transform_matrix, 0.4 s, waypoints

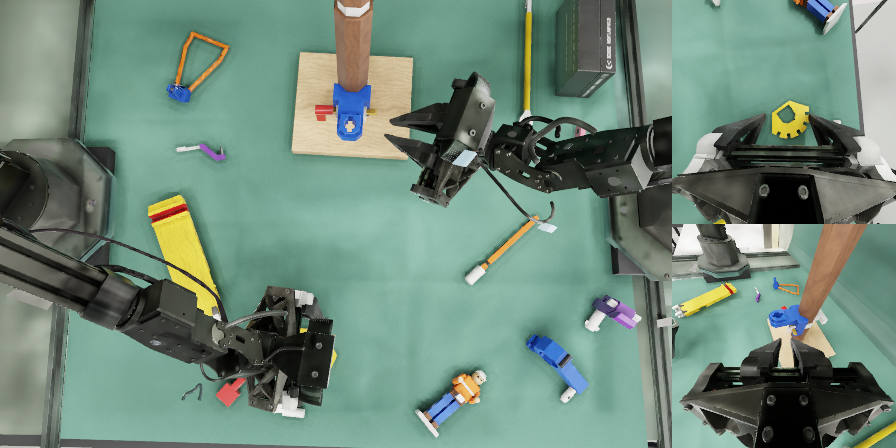R 90 -49 116, 37 81 -46, 92 -37 10, 15. L -199 57 27, -7 -54 -84, -99 12 0, 73. Camera -154 8 795, 17 3 -98, 1 -100 -3
right matrix: 0.089 0.924 0.372 0.090 0.459 -0.369 0.808 -0.049 0.884 0.099 -0.457 0.116; gripper: 0.015
left matrix: -0.102 -0.992 -0.072 -0.199 -0.832 0.125 -0.540 0.057 0.545 0.005 -0.838 0.027; gripper: 0.073

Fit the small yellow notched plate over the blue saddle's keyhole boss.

left matrix: -0.101 -0.992 -0.072 -0.206 -0.831 0.124 -0.543 0.058 0.548 0.005 -0.837 0.026; gripper: 0.074
